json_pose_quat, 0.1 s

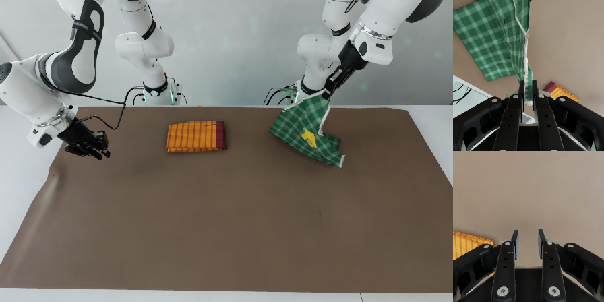R 571 -446 185, -2 30 -95, 16 -94 -30, 28. L 463 261 358, 0 -22 -97, 69 -71 16, 12. Camera 1052 -40 879, -59 0 -81, -1 100 1
{"right": {"position": [0.571, -0.446, 0.185], "rotation": [0.153, -0.985, -0.080, -0.001], "gripper": 0.028}, "left": {"position": [0.463, 0.261, 0.358], "rotation": [0.105, 0.923, 0.369, -0.042], "gripper": 0.012}}

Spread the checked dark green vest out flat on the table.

{"left": {"position": [0.492, 0.240, 0.330], "rotation": [0.097, 0.917, 0.386, -0.040], "gripper": 0.000}}
